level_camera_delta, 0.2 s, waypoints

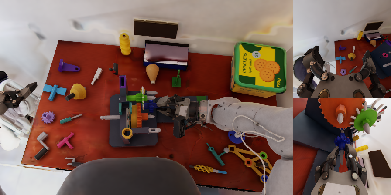R 44 767 271, -97 18 17, -2 -75 67, 19. L -372 558 284, 24 27 93, 97 3 -26, 121. Camera 852, 0 93 37, 100 0 0

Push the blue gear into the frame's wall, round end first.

R492500501501499501481
